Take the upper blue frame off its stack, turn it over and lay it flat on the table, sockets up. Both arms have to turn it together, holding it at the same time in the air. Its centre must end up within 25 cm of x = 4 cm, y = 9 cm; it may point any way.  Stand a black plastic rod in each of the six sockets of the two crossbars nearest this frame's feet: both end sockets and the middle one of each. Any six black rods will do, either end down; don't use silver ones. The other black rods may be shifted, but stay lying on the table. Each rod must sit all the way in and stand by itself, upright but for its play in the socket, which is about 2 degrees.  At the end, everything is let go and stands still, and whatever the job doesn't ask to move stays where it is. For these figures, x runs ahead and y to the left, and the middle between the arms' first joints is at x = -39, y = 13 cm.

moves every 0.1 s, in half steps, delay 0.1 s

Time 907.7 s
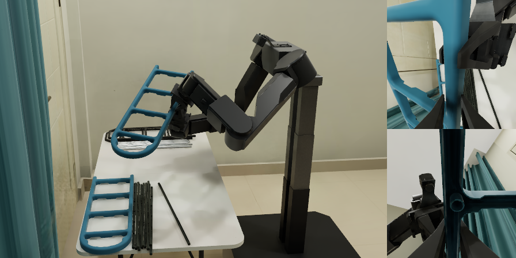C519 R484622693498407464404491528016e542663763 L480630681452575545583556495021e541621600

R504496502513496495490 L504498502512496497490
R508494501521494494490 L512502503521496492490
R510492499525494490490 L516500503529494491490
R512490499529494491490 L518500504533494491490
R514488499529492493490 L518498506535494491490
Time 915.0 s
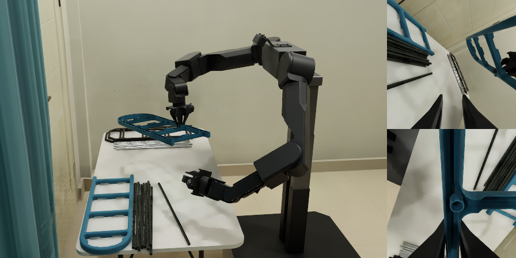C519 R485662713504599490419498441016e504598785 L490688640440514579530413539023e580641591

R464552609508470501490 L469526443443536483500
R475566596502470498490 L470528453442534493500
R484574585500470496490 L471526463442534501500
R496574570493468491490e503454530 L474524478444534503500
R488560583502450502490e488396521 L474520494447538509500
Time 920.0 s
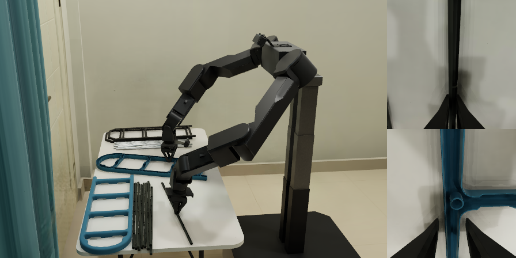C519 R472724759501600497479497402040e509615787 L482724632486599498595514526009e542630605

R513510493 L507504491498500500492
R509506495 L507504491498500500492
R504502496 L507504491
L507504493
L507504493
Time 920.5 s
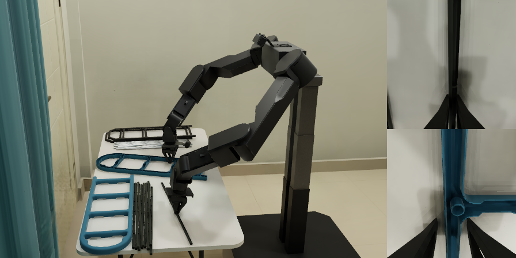C519 R473725758502600497480498402040e509615787 L483724632485599497595515526009e542630604

R502478498 L505504494
R500454498 L504504496
R500434496492506497500 L504502496
R499428508488516497500 L504502496
R515448513479528490500 L502502496
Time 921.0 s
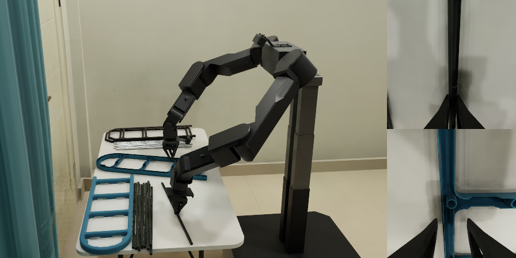C519 R474716758504600495476496403040e510611792 L483724632485599497595515526009e542630604

R527466509471536483500 L502502498
R531476513470544481500 L502502496
R541486518468548479500 L502502496
R544490520466550477500 L502502498
R542488522464552477500 L502502498
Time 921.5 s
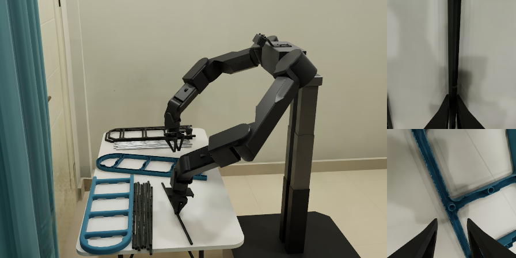C519 R483710758513592462438478424040e518611808 L483724632485599497595515526009e542630604

R540488520464554477500e568530573 L502502498
R542490522464554477500e574532569
R542488520462556476500 L502502498
R542488524464554475500 L502502498
R540486524464554477500 L502502498
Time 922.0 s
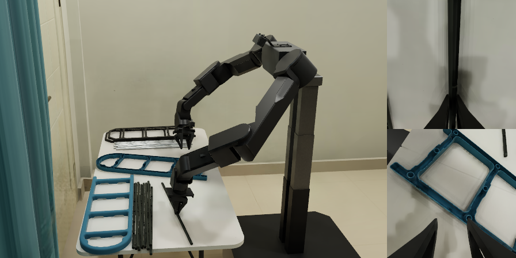C519 R494707761502567426404479479040e536618824 L483724632485599497595515526009e542630604

R542490524464554477500 L502502498
R546490522466548477500 L502502498
R540492522470546477500 L502502498
R529490517475536484500 L502502498
R523490514483524488500
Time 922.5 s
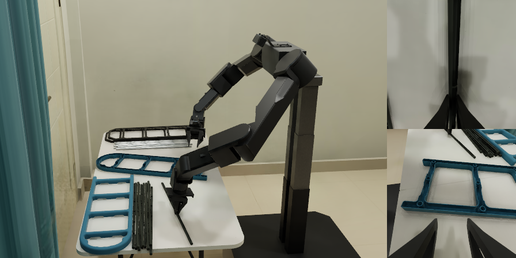C519 R503706765481548414402497520040e548621832 L483724632485599497595515526009e542630604

R509488507490512495500
R501490506
R496490504 L502502498
R498492504 L502502498
R498492504 L502502498
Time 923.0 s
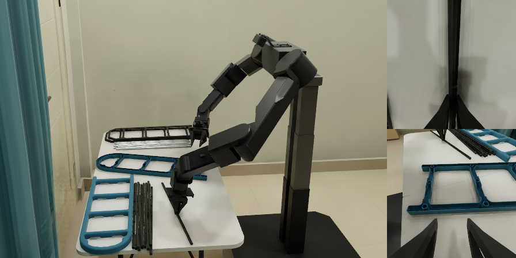C519 R504706765478544413403500525040e551622833 L483724632485599497595515526009e542630604

R498492504 L502502498
R499494506 L502502498
R500496504
L502502498
L502502498
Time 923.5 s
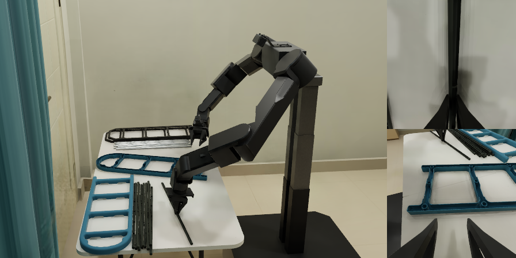C519 R504705766477544413403500525040e552621834 L483724632485599497595515526009e543629603

L502502498
L502502498
L502502498
L502476498
L502452496
L481434526512496505492
L453422570523494512492
L436416607531494515492
L433414612533492515492
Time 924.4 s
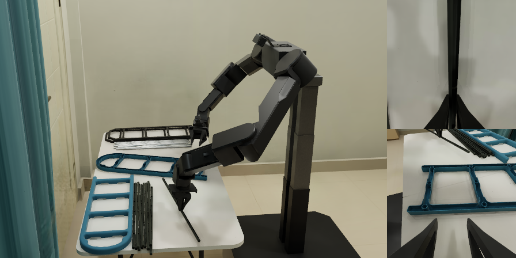C519 R504705766477544413403500525040e552621834 L486717634489599502594509533009e546628600

L429408616533490515492
L428400622537490517492
L428396626541488518492
L432396626541486516492
L432390632545484518492e487526533
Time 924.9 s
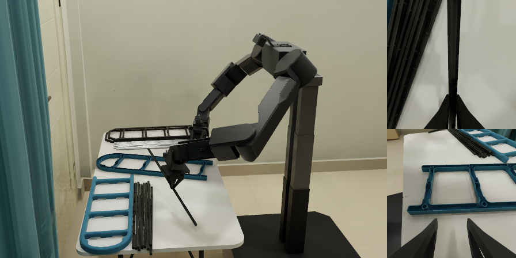C519 R504705766477544413403500525040e552621834 L474700657480594528586504551009e545631603

L433382640552484519492e488532539
L437382643559480517492
L441384635557478515492
L445380638563476518492
L447378640566474520492
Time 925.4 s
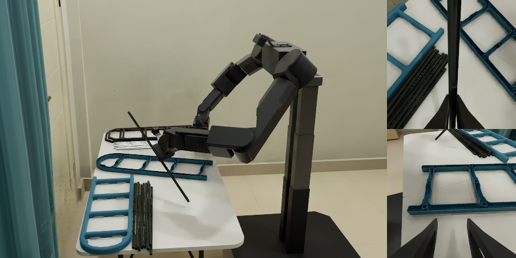C519 R504705766477544413403500525040e552621834 L461679685459570559572485568009e545641613

L459388639569472518492
L465394637571472519492
L476410630571472517492
L479424623571470517492e525574619
L488442609563474514492e527566619
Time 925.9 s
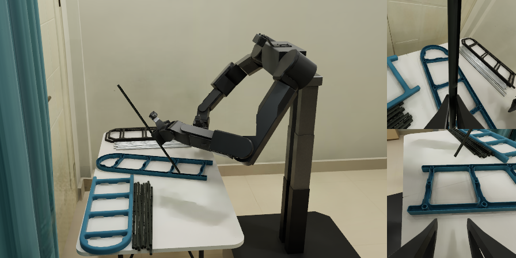C519 R504705766477544413403500525040e552621834 L455665711436528571558457569009e548654630

L491458600557476509492
L487478571544480506492
L489492555534482503492
L493506530520490502492
L502516518510498497492
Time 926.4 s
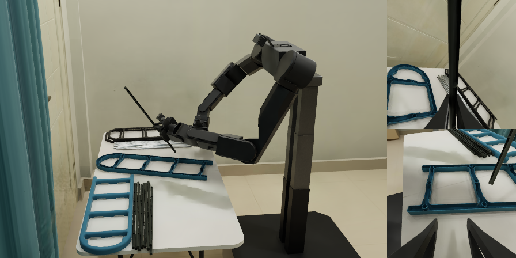C519 R504705766477544413403500525040e552621834 L457667729426502567551438559009e555664649

L496518504504496498492
L498516504504496498492
L492500503e488494499
L489482505e484492499
L486472503
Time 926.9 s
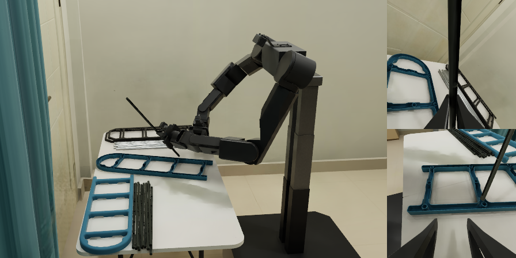C519 R504705766477544413403500525040e552621834 L460674730425504566549435559009e556665650

L478468494503498506492
L478468494503498506492
L478468494504496504492
L482472494
L494482501
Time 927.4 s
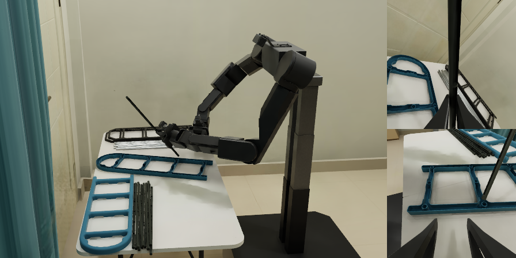C519 R504705766477544413403500525040e552621834 L458672729425504566549436559009e555665650

L494488501
L496490502
L498490502
L500496504
L502496504
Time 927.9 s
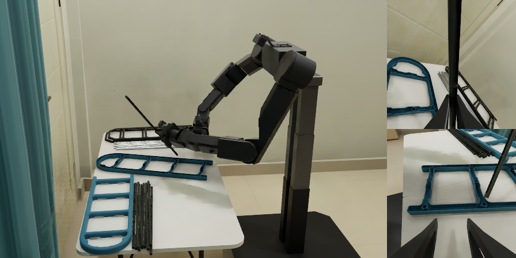C519 R504705766477544413403500525040e552621834 L457671728424503565549436559009e555664650

L500496504
L502496504
L502496504
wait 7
L504510498
L508516497502498500492
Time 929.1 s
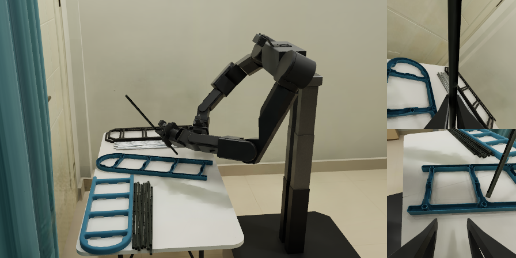C519 R504705766477544413403500525040e552621834 L458670729424502565549436559009e555665650

L511522495504496502492
L515532493
L513536495500496498492
L509532493
L506526497e501498492
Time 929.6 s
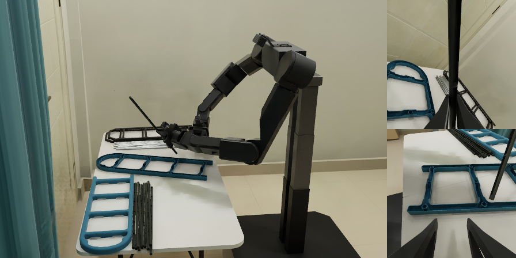C519 R504705766477544413403500525040e552621834 L459672728422497563550435558009e557666650

L504520496e497498492
L506520499
L503518492
L501518492
L501518492
L501516490
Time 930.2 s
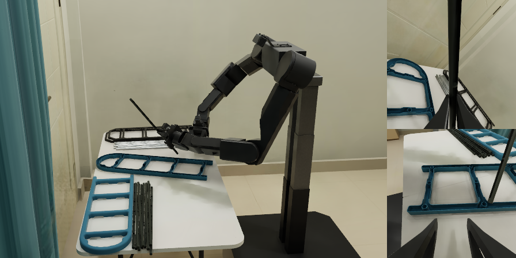C519 R504705766477544413403500525040e552621834 L460673729422497563549434557009e557666650

L499512492
L500506498
hold
hold
hold
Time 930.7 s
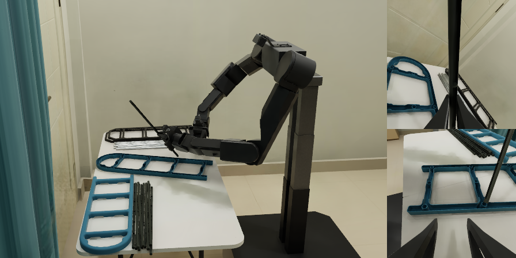C519 R504705766477544413403500525040e552621834 L460674728422498563548434558009e557666649

L500504498
L500508496500498502492
L503512494500496502492
L504514496
L506514497
L506516497500498498492
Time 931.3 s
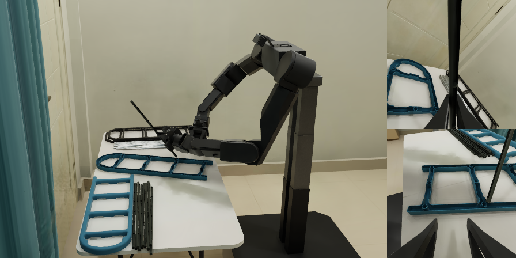C519 R504705766477544413403500525040e552621834 L460675727421496561549435559009e557666649

L506518497
L506518497e499498492
L504518496500498498492e497498492
L505516494
L501508494
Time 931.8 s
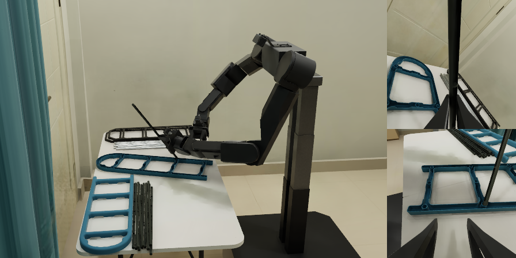C519 R504705766477544413403500525040e552621834 L461678726420497560547435559009e557665648

L500506496
L500506496
L500506496
L500506496
L500506496
L500506496
L500504498
L500504498
L500504498
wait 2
L497492516489508505492
L491482533479516508492
L508474543473512514492
L528474541474502520492
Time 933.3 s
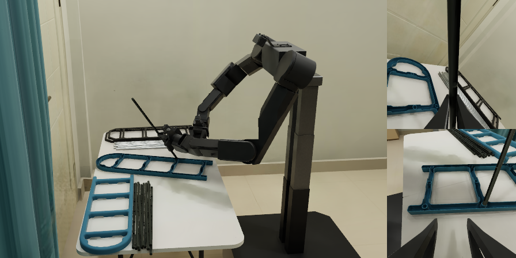C519 R504705766477544413403500525040e552621834 L459674731424499565554446564009e554664648

L549472553478506522492
L555474557476510522492
L553478561476514522492
L553480561478516522492
L549488559478516522492
